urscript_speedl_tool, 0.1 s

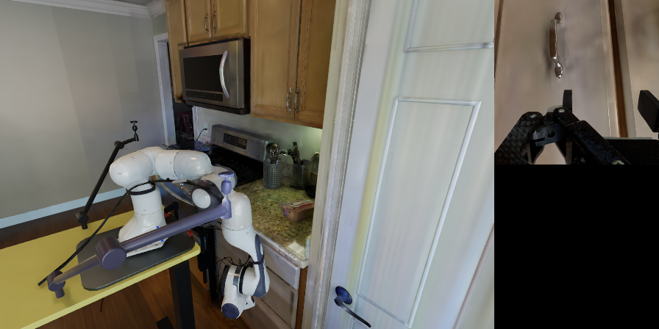R 9 927 997, 21 30 93, 32 -92 22, 67. Camera 725, 0 34 94, 100 0 0

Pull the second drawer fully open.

speedl(in_tool([0.053, -0.111, 0.140, 0.13, 0.17, 0.09]), a=5)
rq_move(62)
